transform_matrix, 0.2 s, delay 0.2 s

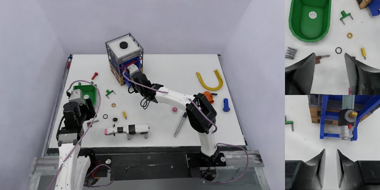R 423 65 133, 78 34 -52, 50 -85 19, 19. L 236 313 179, 86 3 -51, 13 -98 17, 58. Camera -169 60 981, 52 -3 -86, -3 -100 2
right matrix: 0.372 0.496 0.785 0.423 0.404 -0.847 0.345 0.065 0.836 0.189 -0.515 0.133; gripper: 0.019
left matrix: 0.492 0.134 0.861 0.236 0.214 -0.976 0.030 0.313 0.844 0.169 -0.509 0.179; gripper: 0.058

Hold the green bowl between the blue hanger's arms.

right matrix: 0.432 0.443 0.786 0.430 0.404 -0.874 0.270 0.006 0.806 0.201 -0.556 0.148
left matrix: 0.515 0.132 0.847 0.274 0.195 -0.980 0.034 0.350 0.835 0.147 -0.531 0.157; gripper: 0.044
